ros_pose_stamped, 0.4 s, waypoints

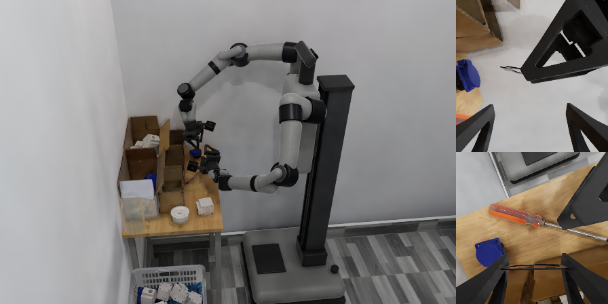R 425 -102 147, -27 1 -96, 36 93 -9, 47. L 398 -55 130, 23 -96 15, -25 9 96, 67. Camera 489 1576 1247, -10 -82 -56, -99 12 0
right_pose: {position: {x: 0.4254, y: -0.1021, z: 0.1474}, orientation: {x: -0.186, y: -0.973, z: 0.022, w: 0.135}}
right_gripper: {position: 0.0470}
left_pose: {position: {x: 0.3984, y: -0.0551, z: 0.1296}, orientation: {x: 0.651, y: 0.001, z: 0.173, w: 0.739}}
left_gripper: {position: 0.0670}

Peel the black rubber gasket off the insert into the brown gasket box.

right_pose: {position: {x: 0.4564, y: -0.1487, z: 0.1587}, orientation: {x: -0.135, y: -0.985, z: 0.110, w: 0.019}}
right_gripper: {position: 0.0426}
left_pose: {position: {x: 0.3986, y: -0.0552, z: 0.1297}, orientation: {x: 0.651, y: 0.001, z: 0.174, w: 0.739}}
left_gripper: {position: 0.0678}
